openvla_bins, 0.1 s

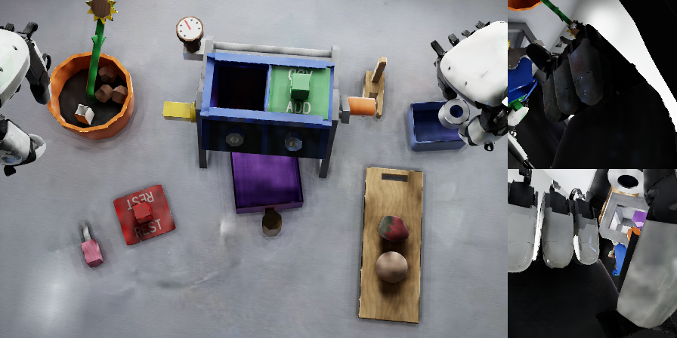R 259 -75 883, -47 39 79, 36 90 -23, 32, tips 44 102 68, 46 45 74, 27 74 5, 40 74 -9, 51 73 -27. L -230 -53 742, 70 25 67, 9 -96 27, 37, tips 35 -104 70, 35 -42 72, 12 -75 5, 24 -76 -10, 38 -78 -26. Camera 890, 0 -27 -96

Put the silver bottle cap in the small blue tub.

127 127 126 128 127 128 0 128 128 128 128 128 128 128 128 128 128 128 128 128 128 128 128 128 128 128 128 128 115 128 128 128 128 128 128 128 128 128 128 128 128 128 128 128
